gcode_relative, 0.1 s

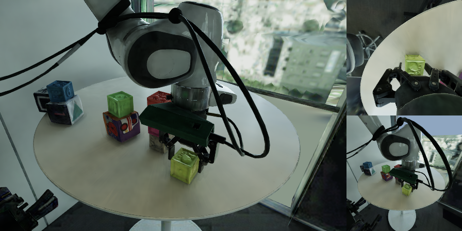R 492 -221 32, 0 1 -100, -7 100 1, 77. Camera 146 -404 386, 73 47 -49, 56 -83 4

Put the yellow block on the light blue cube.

G91 G1 X0.0 Y0.0 Z0.0 A0.0 B0.0 C0.0 S77.8
